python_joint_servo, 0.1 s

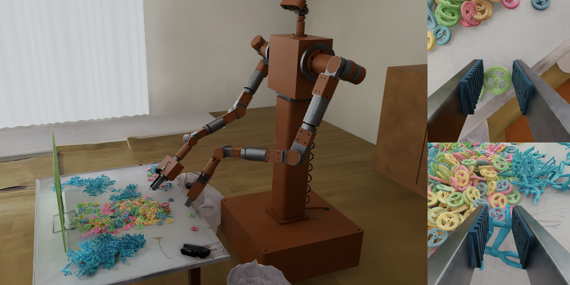R joints 131 -107 -76 -29 -14 21 -1, 694 -83 59, 74 17 -66, 10 -99 -14, 22. L joints -112 -89 143 -70 -12 55 -14, 572 103 48, 38 -30 -87, -60 -80 1, 29. Camera 1023 1679 930, -32 -88 -34, -94 34 0
right.servo_j([2.294, -1.861, -1.319, -0.502, -0.250, 0.366, -0.015])
right.gripper.move(0.022)
left.servo_j([-1.961, -1.551, 2.500, -1.229, -0.210, 0.964, -0.246])
left.gripper.move(0.029)

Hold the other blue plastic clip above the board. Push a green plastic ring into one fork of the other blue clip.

right.servo_j([2.294, -1.861, -1.319, -0.502, -0.249, 0.367, -0.017])
right.gripper.move(0.000)
left.servo_j([-1.961, -1.550, 2.500, -1.230, -0.210, 0.964, -0.246])
left.gripper.move(0.000)
